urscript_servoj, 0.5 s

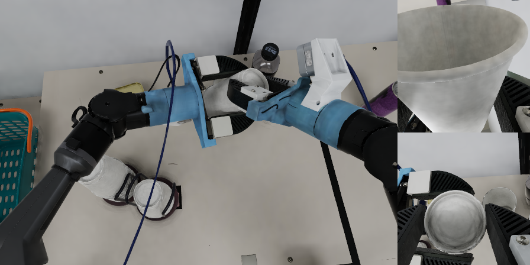R joints 4 75 -73 36 45 -12, 386 -153 294, 70 47 -54, 24 -86 -45, 64. L joints -32 113 -96 -84 49 -71, 388 -148 263, 17 -96 -22, 97 12 22, 72. Camera 166 -40 720, 32 -3 -95, -11 -99 -1
servoj([0.0765, 1.3136, -1.2822, 0.6291, 0.7795, -0.2137]) # right
rq_move(85) # right
servoj([-0.5638, 1.9743, -1.6748, -1.4693, 0.8474, -1.2458]) # left
rq_move(62) # left

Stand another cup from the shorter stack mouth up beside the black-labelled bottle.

servoj([0.0715, 1.2988, -1.2784, 0.6243, 0.7766, -0.2105]) # right
rq_move(27) # right
servoj([-0.5720, 1.9845, -1.6806, -1.4657, 0.8389, -1.2277]) # left
rq_move(85) # left
